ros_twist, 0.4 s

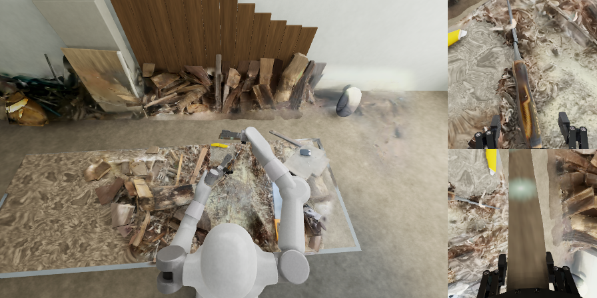R 692 -106 310, 50 2 -86, 86 -10 50, 46. L 579 -8 65, 54 -40 -74, -60 -80 0, 71. Camera 69 23 1331, 47 0 -88, -1 -100 0

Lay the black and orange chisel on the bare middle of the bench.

right_twist: {linear: {x: 0.000, y: 0.000, z: 0.000}, angular: {x: 0.00, y: 0.00, z: 0.00}}
right_gripper: {position: 0.000}
left_twist: {linear: {x: 0.039, y: -0.025, z: -0.060}, angular: {x: 0.00, y: 0.00, z: 0.00}}
left_gripper: {position: 0.071}
